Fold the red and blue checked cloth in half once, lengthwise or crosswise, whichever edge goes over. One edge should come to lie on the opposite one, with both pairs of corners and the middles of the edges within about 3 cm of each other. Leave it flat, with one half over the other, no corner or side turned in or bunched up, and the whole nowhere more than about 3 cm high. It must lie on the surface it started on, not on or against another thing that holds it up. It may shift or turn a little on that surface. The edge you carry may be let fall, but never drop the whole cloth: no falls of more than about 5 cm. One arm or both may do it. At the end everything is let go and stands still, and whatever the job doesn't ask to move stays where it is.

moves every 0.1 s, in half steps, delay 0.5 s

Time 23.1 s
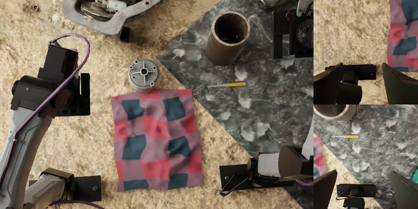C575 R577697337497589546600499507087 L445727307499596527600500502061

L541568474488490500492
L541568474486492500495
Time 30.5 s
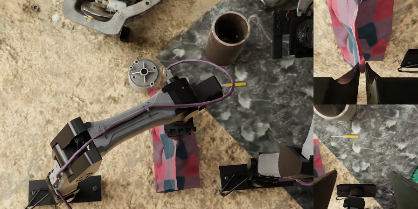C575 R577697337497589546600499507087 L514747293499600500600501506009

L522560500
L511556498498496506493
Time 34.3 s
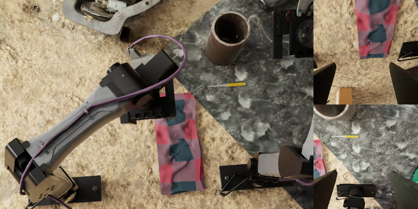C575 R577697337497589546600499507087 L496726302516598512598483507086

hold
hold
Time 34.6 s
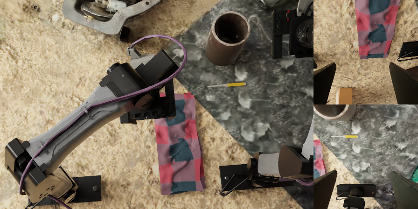C575 R577697337497589546600499507087 L496726302516598512598483507086

done
